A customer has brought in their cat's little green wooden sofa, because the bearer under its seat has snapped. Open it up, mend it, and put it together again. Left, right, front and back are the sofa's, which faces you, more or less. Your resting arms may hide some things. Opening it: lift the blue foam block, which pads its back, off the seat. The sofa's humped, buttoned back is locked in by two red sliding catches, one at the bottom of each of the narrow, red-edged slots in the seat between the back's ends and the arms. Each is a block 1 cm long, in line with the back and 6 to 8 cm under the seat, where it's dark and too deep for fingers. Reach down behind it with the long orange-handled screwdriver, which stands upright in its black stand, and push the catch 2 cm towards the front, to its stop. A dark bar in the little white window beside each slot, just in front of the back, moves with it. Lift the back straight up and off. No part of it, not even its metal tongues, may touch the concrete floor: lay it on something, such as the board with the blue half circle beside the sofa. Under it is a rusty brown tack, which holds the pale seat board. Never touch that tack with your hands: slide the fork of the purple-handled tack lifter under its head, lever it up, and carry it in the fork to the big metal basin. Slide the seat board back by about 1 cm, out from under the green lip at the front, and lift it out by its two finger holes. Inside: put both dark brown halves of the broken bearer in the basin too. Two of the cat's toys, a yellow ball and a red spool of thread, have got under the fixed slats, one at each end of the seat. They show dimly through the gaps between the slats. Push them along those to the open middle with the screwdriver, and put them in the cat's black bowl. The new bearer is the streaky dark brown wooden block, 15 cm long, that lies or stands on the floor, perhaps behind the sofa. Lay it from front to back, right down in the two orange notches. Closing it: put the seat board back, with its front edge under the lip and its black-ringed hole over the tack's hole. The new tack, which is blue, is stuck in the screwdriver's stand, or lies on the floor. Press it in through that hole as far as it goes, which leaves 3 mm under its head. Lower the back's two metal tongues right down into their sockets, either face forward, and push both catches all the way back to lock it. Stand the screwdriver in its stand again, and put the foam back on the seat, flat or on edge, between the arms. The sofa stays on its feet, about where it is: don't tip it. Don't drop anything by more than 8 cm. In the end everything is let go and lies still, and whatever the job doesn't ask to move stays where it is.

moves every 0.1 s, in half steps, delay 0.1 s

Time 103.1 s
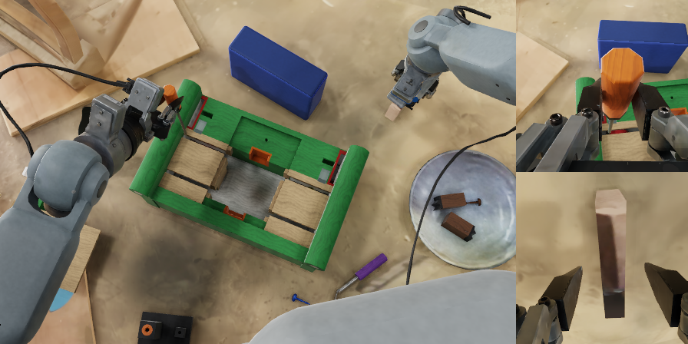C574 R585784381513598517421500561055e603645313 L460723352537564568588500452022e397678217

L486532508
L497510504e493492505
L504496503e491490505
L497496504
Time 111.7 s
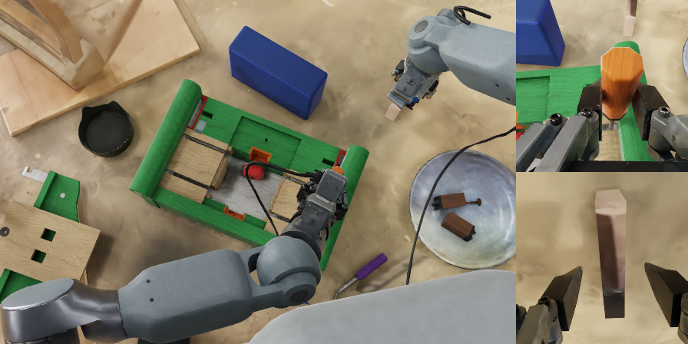C574 R585784381513598517421500561056e603645313 L535750323536564568588500453022e420691248

L461502516
L458498519
L458496519
L458496519
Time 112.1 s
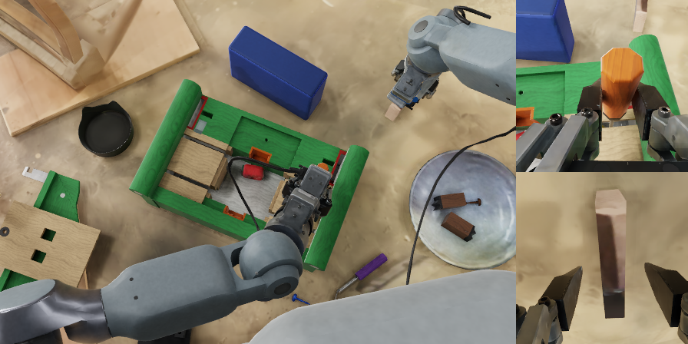C574 R585784381513598517421500561056e603645313 L527752325536564568588500453022e415688247

L458496519
L458496521
L458496521e474484483
L458494519e475486481
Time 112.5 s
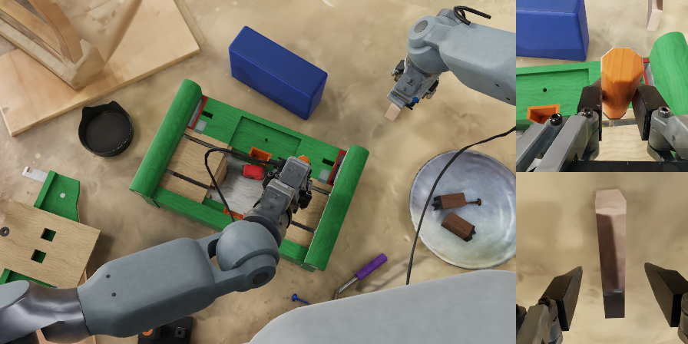C574 R585784381513598517421500561056e603645313 L518752329536564568588500453022e409683246

L458498517
L460498518
L474496524
L485498530
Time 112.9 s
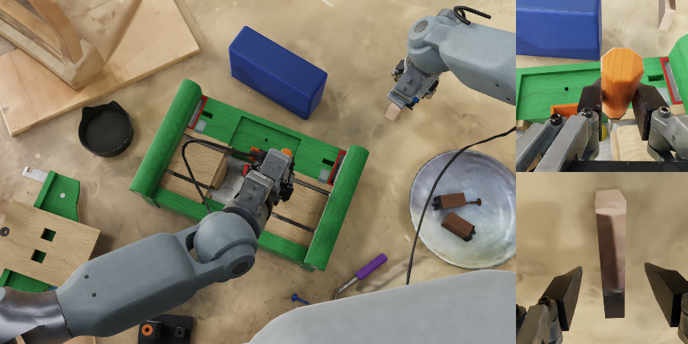C574 R585784381513598517421500561056e603645313 L511751333536564568588500453022e404680243

L488498524
L482498519
L479500504
L475500494
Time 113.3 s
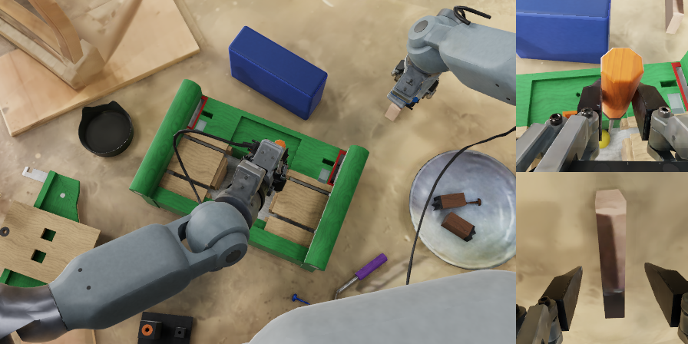C574 R585784381513598517421500561056e603645313 L508751337536564568588500453022e403679244

L481498482
L486498475
L494486479
L497472483
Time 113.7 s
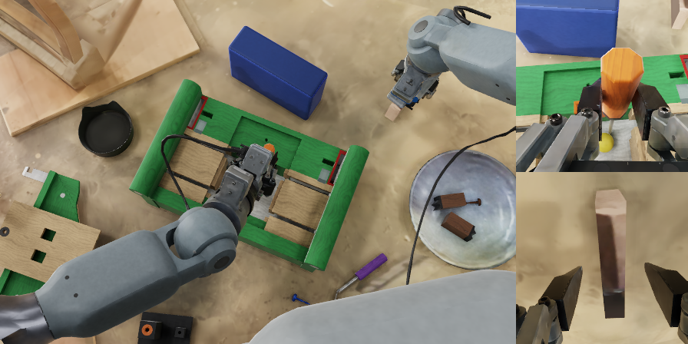C574 R585784381513598517421500561056e603645313 L503751334536564568589500453022e400676241

L501434492e486490485
L504404501e486486489
L503380496502502498490
L496376485
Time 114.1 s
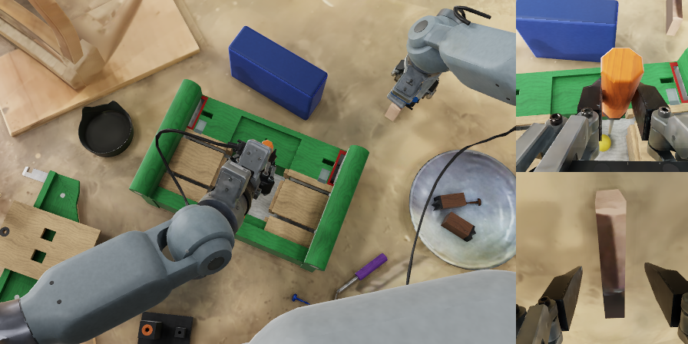C574 R585784381513598517421500561056e603645313 L502738332535565567588500453022e396672238

L463418443504510499490
L438462402505516497490
L414500378498514500490
L424498375496514499490
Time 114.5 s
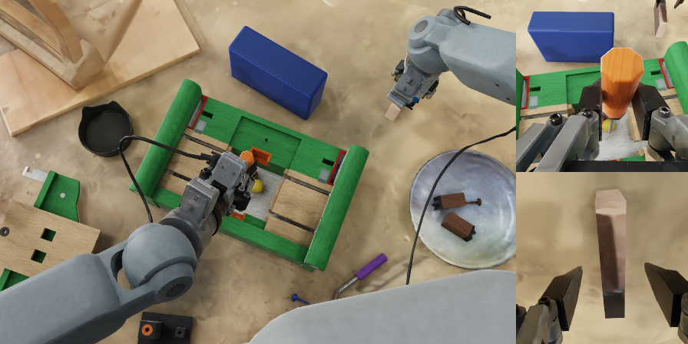C574 R585784381513598517421500561056e603645313 L491725319540563566585501447022e385656226

L422500377498514502490
L422500377498516500490
L418502374496514499490
L414502378498514502490
